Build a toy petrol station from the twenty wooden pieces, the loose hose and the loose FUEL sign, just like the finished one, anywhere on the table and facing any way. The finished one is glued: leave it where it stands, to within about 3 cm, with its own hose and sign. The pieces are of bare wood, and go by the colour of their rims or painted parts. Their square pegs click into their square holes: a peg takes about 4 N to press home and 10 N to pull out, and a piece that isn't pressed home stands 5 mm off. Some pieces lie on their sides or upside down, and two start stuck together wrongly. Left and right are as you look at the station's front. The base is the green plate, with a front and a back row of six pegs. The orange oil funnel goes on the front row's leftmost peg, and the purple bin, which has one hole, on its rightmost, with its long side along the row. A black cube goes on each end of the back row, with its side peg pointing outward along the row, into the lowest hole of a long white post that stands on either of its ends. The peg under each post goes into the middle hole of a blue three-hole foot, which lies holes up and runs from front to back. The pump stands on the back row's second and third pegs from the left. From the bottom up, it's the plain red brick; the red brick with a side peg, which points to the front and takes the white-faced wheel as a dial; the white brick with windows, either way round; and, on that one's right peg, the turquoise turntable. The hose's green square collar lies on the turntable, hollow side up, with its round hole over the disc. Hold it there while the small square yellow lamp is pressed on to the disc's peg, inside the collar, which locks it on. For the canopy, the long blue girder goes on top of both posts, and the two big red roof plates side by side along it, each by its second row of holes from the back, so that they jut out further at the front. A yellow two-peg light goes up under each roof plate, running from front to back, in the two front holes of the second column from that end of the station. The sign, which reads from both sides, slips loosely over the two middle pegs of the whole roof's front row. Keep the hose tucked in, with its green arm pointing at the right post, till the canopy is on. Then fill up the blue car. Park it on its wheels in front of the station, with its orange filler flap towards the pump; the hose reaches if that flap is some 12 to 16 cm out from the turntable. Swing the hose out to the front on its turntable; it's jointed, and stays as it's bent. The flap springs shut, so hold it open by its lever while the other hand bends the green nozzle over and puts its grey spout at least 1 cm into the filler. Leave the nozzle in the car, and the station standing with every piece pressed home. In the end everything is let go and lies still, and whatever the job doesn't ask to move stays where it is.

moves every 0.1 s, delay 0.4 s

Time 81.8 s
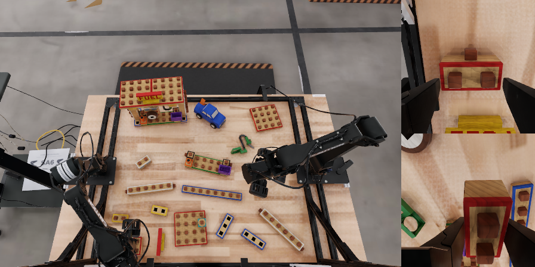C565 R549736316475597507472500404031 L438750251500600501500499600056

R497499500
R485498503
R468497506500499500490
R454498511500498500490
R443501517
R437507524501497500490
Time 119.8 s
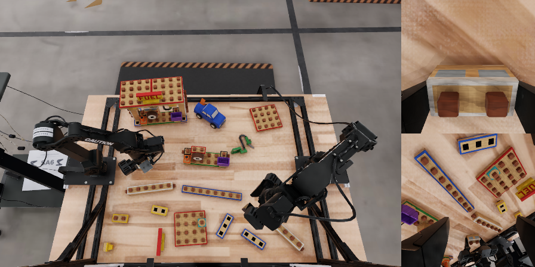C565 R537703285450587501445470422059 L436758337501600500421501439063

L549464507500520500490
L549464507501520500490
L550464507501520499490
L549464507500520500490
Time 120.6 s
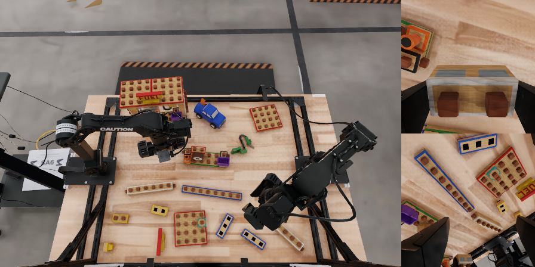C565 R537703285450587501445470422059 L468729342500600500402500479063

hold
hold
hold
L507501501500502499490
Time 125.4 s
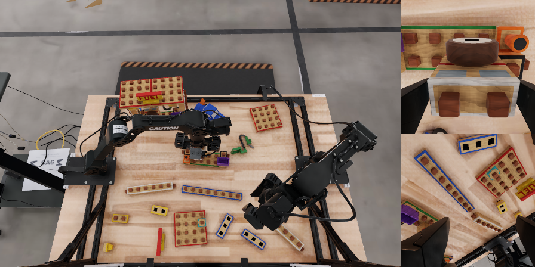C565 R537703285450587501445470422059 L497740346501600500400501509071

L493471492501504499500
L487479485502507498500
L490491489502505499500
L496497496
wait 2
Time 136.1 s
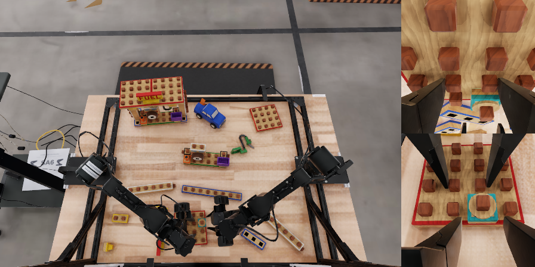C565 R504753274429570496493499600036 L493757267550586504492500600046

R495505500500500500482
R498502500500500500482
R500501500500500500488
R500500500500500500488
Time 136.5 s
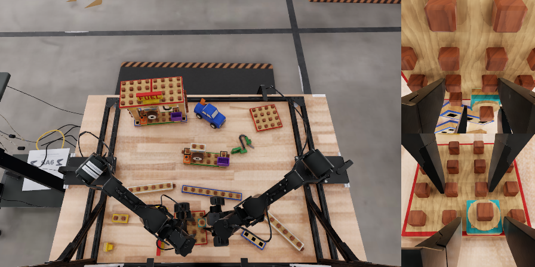C565 R501757273429570496493499600036 L493757267550586504492500600046

R500500500500500500488
R499499500 L498504501501500501490
R498496499499500501490 L496508502501500502490
R498495499 L495510502501500503490
R498494499 L496510503502500503490
R497492499499500502490 L496509503502501502490
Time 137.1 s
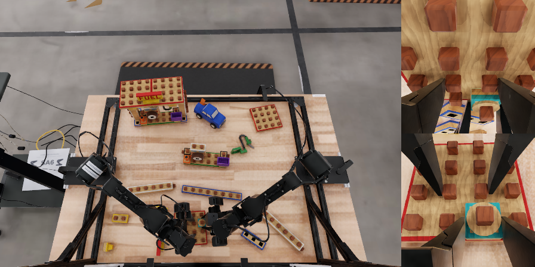C565 R501757274429570496493499600030 L493757267550586504492500600046

R496490498 L496509502
R497489498 L495510503501500503490
R498487499 L497507502
R499484499 L498504501501500502490
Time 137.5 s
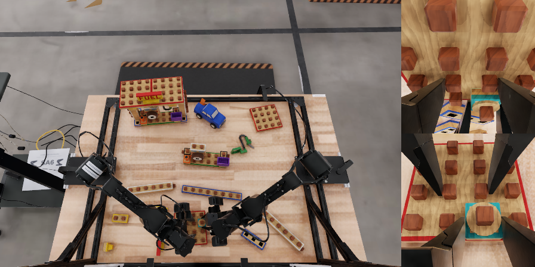C565 R501757274430571496493499600030 L493757267551586504492500600046

R500478501500500501490 L500499500500500500490
R503477501501500499490 L503493499499500498490
R503487502 L501496499
R501495501
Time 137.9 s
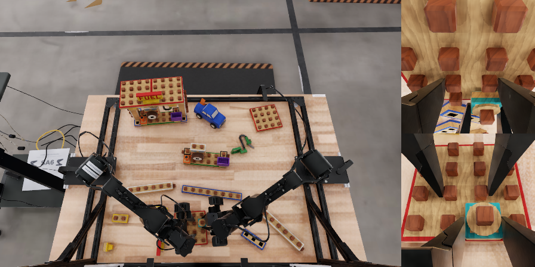C565 R500753273428570495493500600030 L493757267550586504492500600045

hold
hold
hold
hold
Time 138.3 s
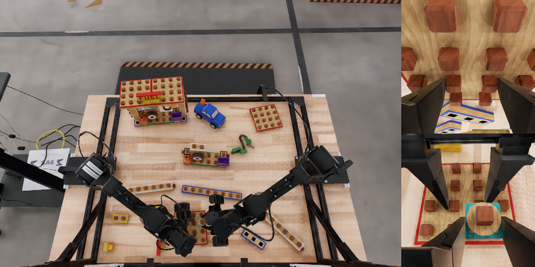C565 R501747274429570496493499600030 L493757267550586504492500600046

hold
hold
L500500500500500500514
L500500499500500500510
L500500500500500500508
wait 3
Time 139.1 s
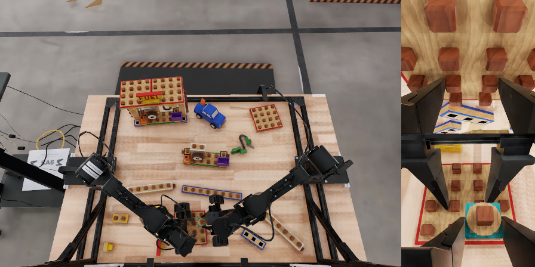C565 R501747274429570496493499600031 L492757267550586504493500600051

L493488500
L486476499
L471468489495494498500
L461467480490488495500
L455466476487485494500
L456465476487486494500
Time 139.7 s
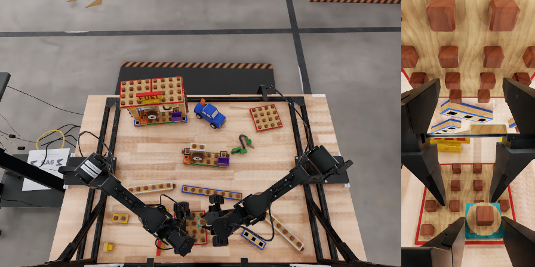C565 R501747274429570496493499600031 L490752267550586503493500600055

L474479486493491497500
L491494496498497499500
hold
hold
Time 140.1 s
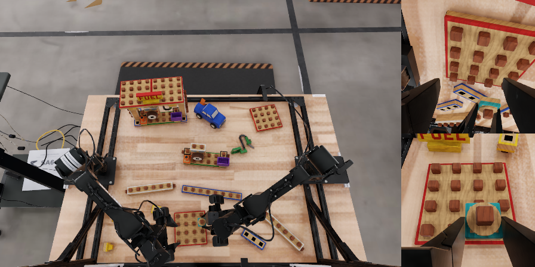C565 R501747274429570496493499600031 L474738258556583500476516596055

hold
hold
hold
R500490507
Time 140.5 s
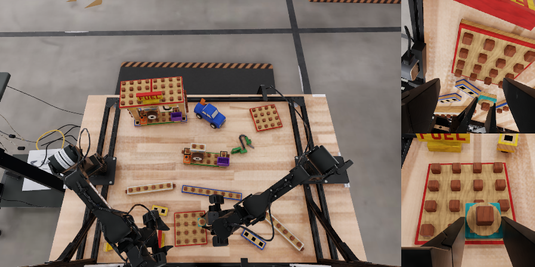C565 R501747274429570496493499600031 L472737257557582501473518595055

R500479513
R500484509
R500494503
hold
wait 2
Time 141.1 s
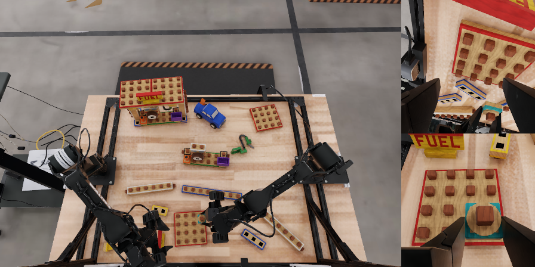C565 R500742277429570496494499600031 L472736257557582501474518595055

hold
R497498508
R491494530500502499490
R486488559500504499490
R486483583501506498490
R491480598500506498490
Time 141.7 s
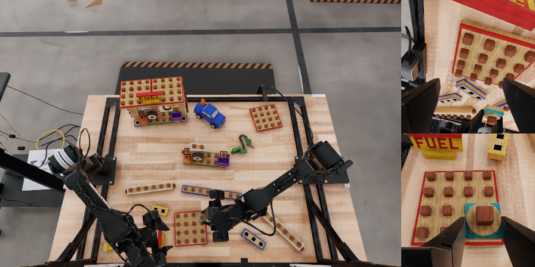C565 R501742277429570495493499600031 L472736257557582501473518595055

R499477604500507499490
R509478601500507501490
R516480587500506501490
R517485568500504501490
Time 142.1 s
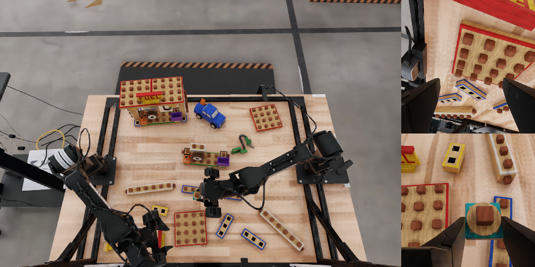C565 R495736307431572501501499600031 L472736257557582501473518595055

R513490540500502501490
R506496515
hold
hold
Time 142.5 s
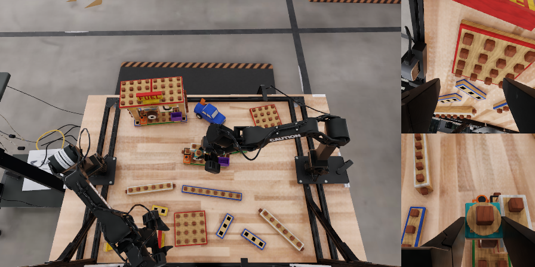C565 R499728343430571506510501600031 L472736257557582501473518595055

hold
hold
hold
R500504499
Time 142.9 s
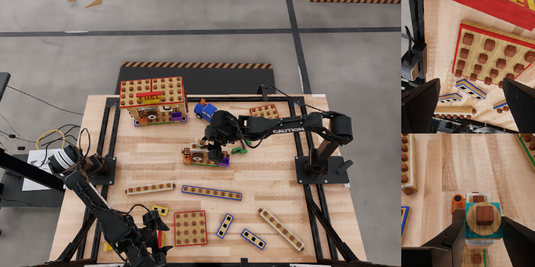C565 R500727346430571506509500600031 L472736257557582501473518595055

R500508499
R500509499
R500507500
R500506501
R500506500
R500508500
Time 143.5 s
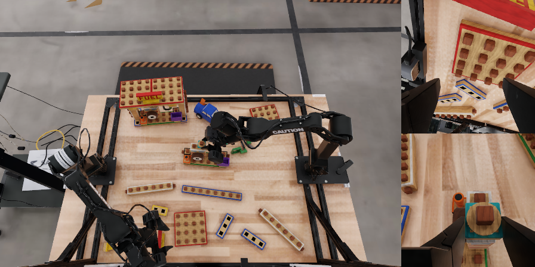C565 R501729346430571506509501600031 L472736257557582501473518595055

R500509500
R501507500
R501506500
R501507500
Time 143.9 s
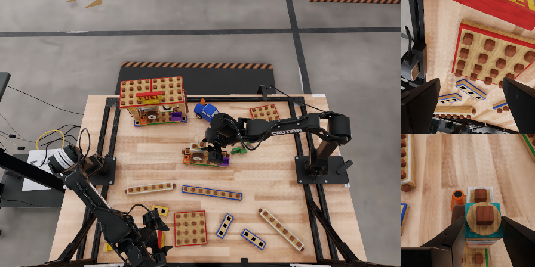C565 R501731346430571506509501600031 L472736257557582501473518595055

R502509500500500498490
R502509500
R502507500
R502507499500500498490
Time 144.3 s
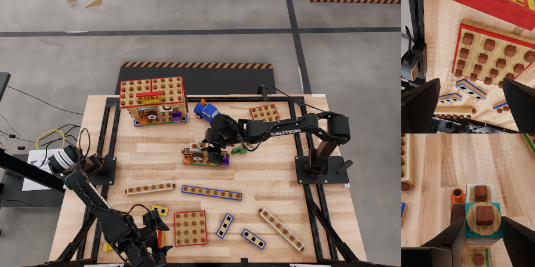C565 R501732346429570506509500600031 L472736257557582501473518595055

R503509499499500497490
R502508500
R502507500
R502506499
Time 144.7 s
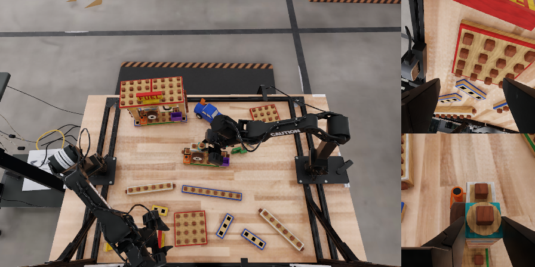C565 R501733346429570507510500600031 L472736257557582501473518595055

R500500500500500500490
R498494500501500502490
R499497500
hold
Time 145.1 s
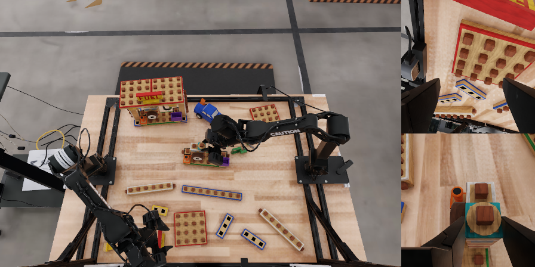C565 R501733346429570507510500600031 L472736257557582501473518595055

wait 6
R500500500500500500514
R500500500500500500508
R500500499500500500505
hold
hold
hold
hold
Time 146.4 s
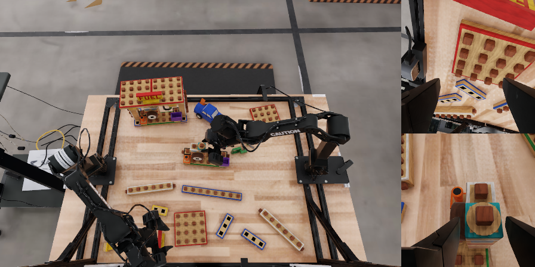C565 R501733346429570507509500600039 L472736257557582501473518595055

R510490499
R520482498
R516472479496507497518
R506468459492513495518
R501465449491517494512
R501465451491517494500
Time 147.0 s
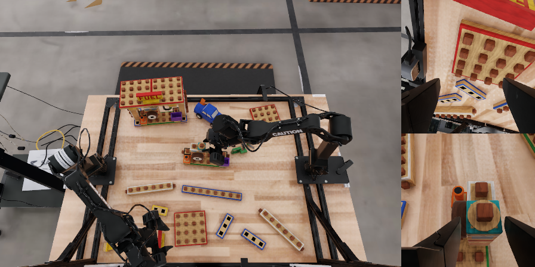C565 R503731346429570507509500600038 L472736257557582501473518595055

R500478471495510497500
R500493490498504499500
R500502501
hold
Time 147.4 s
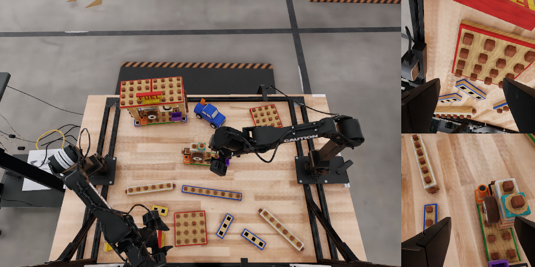C565 R506716328437576513529508595056 L472736257557582501473518595055

hold
hold
R503505504499502499500
R513518515495509496500
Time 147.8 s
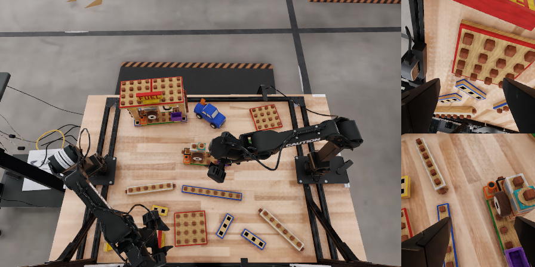C565 R506714326438577514533509594056 L472736257557582501473518595055

R528535528489518492500
R542548536484526489500
R554555538482532487500
R562556534482535486500
R566552529483536487500
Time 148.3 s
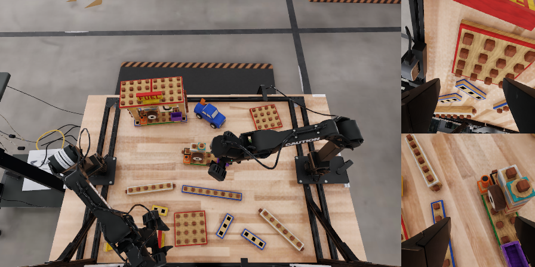C565 R511721331444581516544513589056 L472736257557582501473518595055

R562545520485533488500
R550534512489527491500
R531520505493517495500
R513507502497507498500
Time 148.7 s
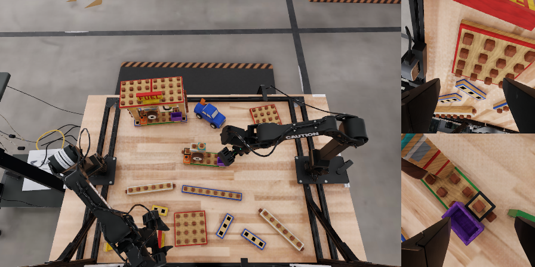C565 R535742345469594517583518553056 L472736257557582501473518595055

R502501500
hold
hold
hold
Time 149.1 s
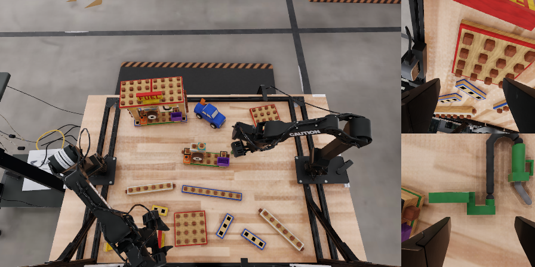C565 R549751348481597513595514527056 L472736257557582501473518595055

hold
R499505501500500500489
R497511502500500500489
R497515502500499500493
R497515502
R498514502
